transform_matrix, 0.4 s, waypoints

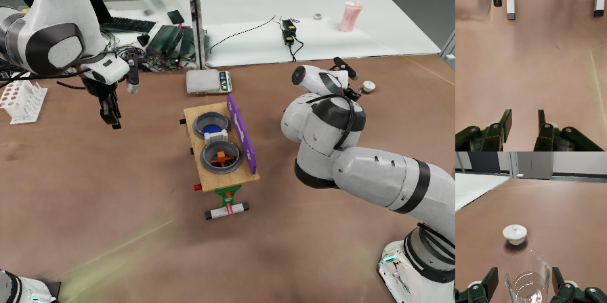R 687 -611 58, 27 -83 -48, -95 -31 -1, 69. L 391 251 282, 1 2 -100, -99 -14 -1, 36. Camera -202 3 857, 62 -6 -79, -10 -99 0
right matrix: 0.142 -0.952 0.270 0.687 -0.461 -0.305 -0.833 -0.611 0.876 -0.006 -0.483 0.058; gripper: 0.069
left matrix: 0.137 -0.991 0.006 0.391 -0.990 -0.137 0.018 0.251 -0.017 -0.008 -1.000 0.282; gripper: 0.036

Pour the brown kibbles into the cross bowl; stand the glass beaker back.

right matrix: 0.156 -0.957 0.244 0.669 -0.478 -0.289 -0.829 -0.569 0.864 0.013 -0.503 0.147
left matrix: 0.137 -0.991 0.005 0.391 -0.990 -0.137 0.018 0.251 -0.017 -0.008 -1.000 0.282
